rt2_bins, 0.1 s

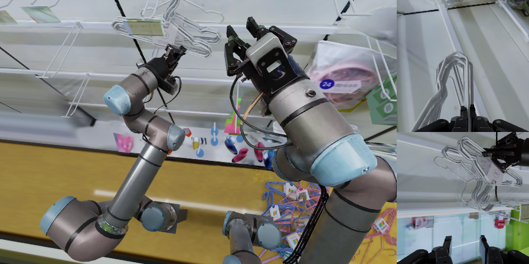R 424 -35 1608, 87 49 0, -49 87 1, 41. L 586 147 1385, 88 -43 -21, -7 32 -95, 5. Camera 81 -13 1883, 37 12 -92, 12 -99 -8

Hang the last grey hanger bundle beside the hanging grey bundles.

0 128 128 128 128 128 128 137 128 126 128 123 128 128 255
